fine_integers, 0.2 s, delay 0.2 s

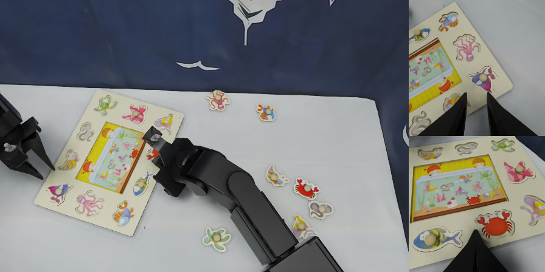R 418 89 19, 38 64 -66, 86 -51 0, 0. L 377 302 62, -36 -46 -82, -67 73 -12, 25. Camera 96 -21 747, 47 1 -88, 3 -100 0
41751,8891,1911,-22114,-12543,-9953,0,37723,30246,6174,8910,-24251,4338,2476

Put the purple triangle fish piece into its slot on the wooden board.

41751,8891,1911,-22106,-12563,-9944,0,37407,30621,5931,9070,-24126,4253,2632
